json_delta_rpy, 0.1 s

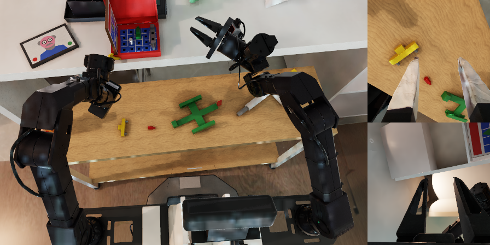R 515 -14 159, 52 82 25, -21 40 -89, 31. L 405 270 -56, 33 1 -94, 80 -54 27, 42. Camera 6 55 705, 38 -3 -93, -6 -100 0

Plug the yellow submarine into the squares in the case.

{"right": {"grip": 0.32}, "left": {"position": {"x": -2.9, "y": 2.9, "z": -7.5}, "rotation": {"roll": -2.7, "pitch": 2.1, "yaw": 2.0}}}
